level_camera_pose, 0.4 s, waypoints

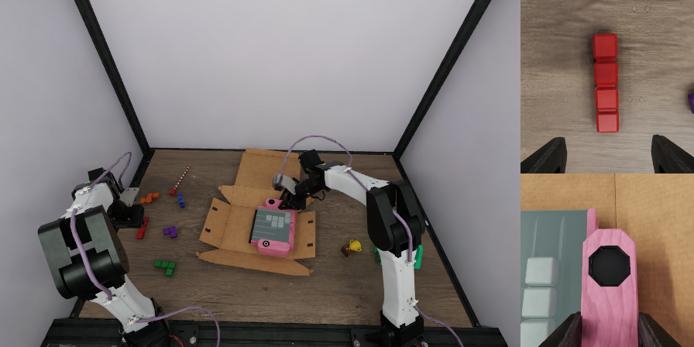R 89 740 540, -61 79 7, 16 3 99, 30. L -403 728 443, 0 97 24, 100 -1 4, 49. Camera 804, 1 73 68, 100 -1 0
R522685385439579507516503599030 L399682361500597524600499504049

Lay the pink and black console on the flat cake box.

R522690385439579507515503599000 L399682361499597524600499504048
